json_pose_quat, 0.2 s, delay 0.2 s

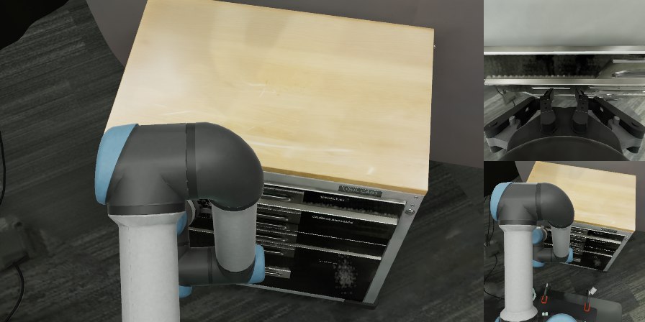R 540 233 -146, 56 1 -83, 2 -100 0, 48. Camera -178 -24 1294, 51 10 -86, 19 -98 0
{"arm": {"position": [0.540, 0.233, -0.146], "rotation": [0.001, -0.955, -0.010, -0.295], "gripper": 0.048}}

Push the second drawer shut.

{"arm": {"position": [0.545, 0.231, -0.148], "rotation": [0.000, -0.953, -0.009, -0.302]}}
